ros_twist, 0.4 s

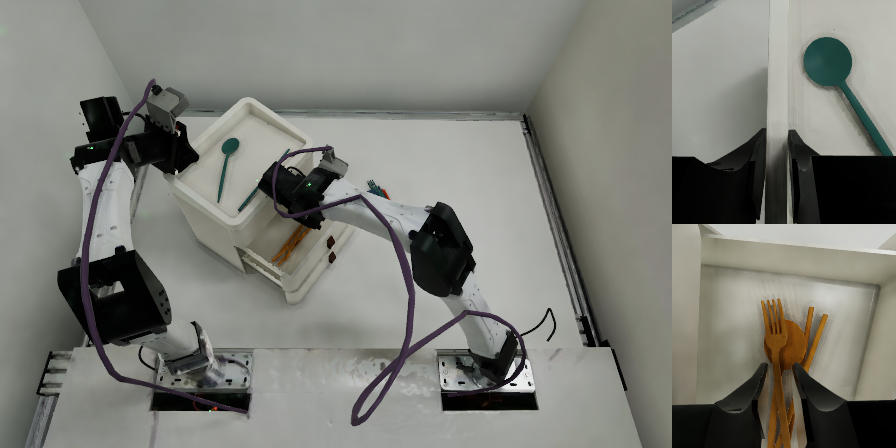R 335 86 123, 62 -10 -78, -42 -88 -22, 17. L 392 333 267, 71 -48 -51, -56 -83 2, 16. Camera -182 37 964, 50 -1 -87, 0 -100 2

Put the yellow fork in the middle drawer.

right_twist: {linear: {x: 0.000, y: -0.001, z: 0.000}, angular: {x: 0.00, y: 0.00, z: 0.00}}
right_gripper: {position: 0.017}
left_twist: {linear: {x: 0.000, y: 0.000, z: 0.000}, angular: {x: 0.00, y: 0.00, z: 0.00}}
left_gripper: {position: 0.000}
